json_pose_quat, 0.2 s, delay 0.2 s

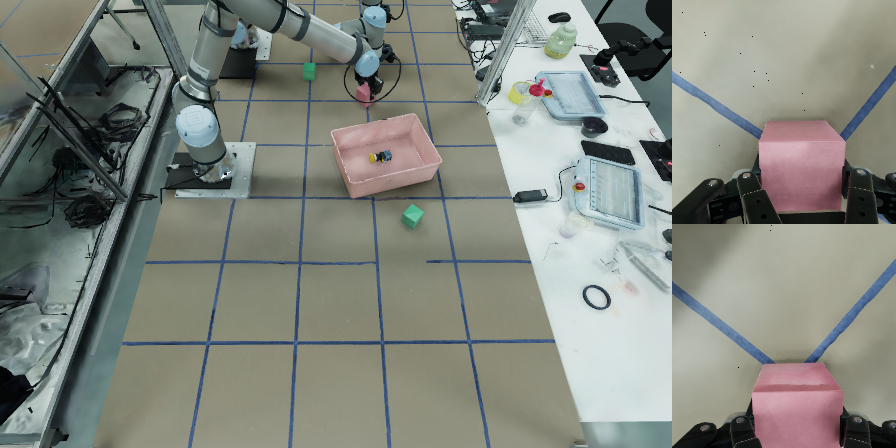R 548 -6 40, 0 0 -100, 65 -76 0, 58. L 560 270 34, 0 0 -100, 61 -80 0, 58. Camera 419 -1153 984, 0 50 -87, 100 0 0
{"right": {"position": [0.548, -0.006, 0.040], "rotation": [0.001, -0.938, -0.345, 0.001], "gripper": 0.058}, "left": {"position": [0.560, 0.270, 0.034], "rotation": [0.001, 0.947, 0.320, 0.002], "gripper": 0.058}}

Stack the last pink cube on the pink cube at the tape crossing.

{"right": {"position": [0.549, -0.007, 0.035], "rotation": [0.001, -0.938, -0.346, 0.002], "gripper": 0.018}, "left": {"position": [0.559, 0.269, 0.071], "rotation": [0.001, 0.947, 0.320, -0.002], "gripper": 0.018}}
